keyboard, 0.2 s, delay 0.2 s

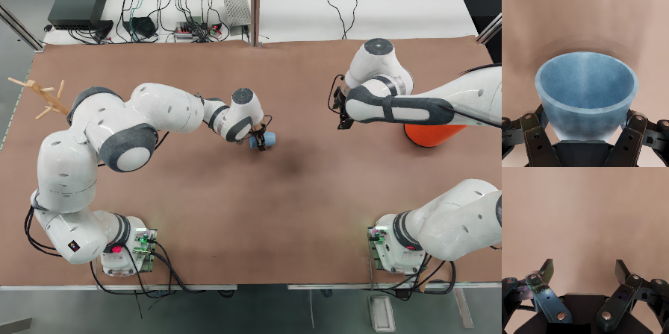R 323 840 514, 0 100 0, 12 0 -99, 84. L 44 1013 510, 23 97 3, -14 0 99, 74. Camera 1037, -1 94 35, 100 1 0

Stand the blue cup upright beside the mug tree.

L> r5 x40
